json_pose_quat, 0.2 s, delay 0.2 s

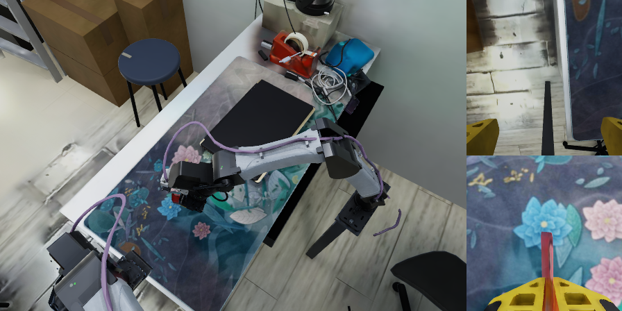R 398 69 89, 43 27 -86, 46 -89 -5, 4. L 315 318 189, 14 1 -99, 5 -100 0, 76. Camera 82 221 899, 33 -38 -87, -75 -66 0
{"right": {"position": [0.398, 0.069, 0.089], "rotation": [0.086, -0.938, -0.222, -0.251], "gripper": 0.004}, "left": {"position": [0.315, 0.318, 0.189], "rotation": [0.004, -0.997, -0.024, -0.072], "gripper": 0.076}}

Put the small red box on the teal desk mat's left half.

{"right": {"position": [0.402, 0.092, 0.067], "rotation": [0.078, -0.938, -0.216, -0.258], "gripper": 0.000}}
